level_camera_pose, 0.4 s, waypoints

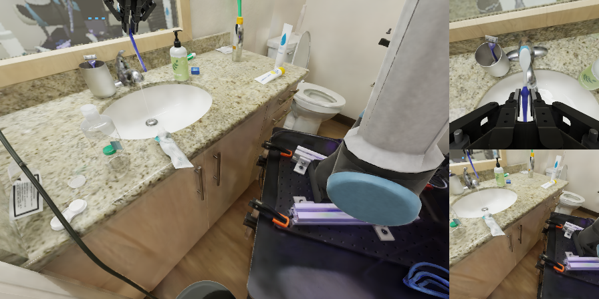R -263 128 606, -41 85 33, 74 9 67, 12. Camera 358, 3 71 70, 100 -4 0
R434532401459585533574509567012

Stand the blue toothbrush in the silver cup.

R393527411437561549562500579000
